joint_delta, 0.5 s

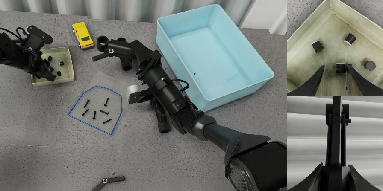R joints 21 109 -56 -15 -61 -81, 458 -52 164, 81 56 18, -18 -6 98, 30. L joints -4 117 -93 -24 48 48, 493 209 21, 39 -28 -88, -61 -79 -2, 24. Camera 0 -3 714, 50 -10 -86, -2 -99 11

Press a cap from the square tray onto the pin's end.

R500499500498500500470 L496508501495496495499
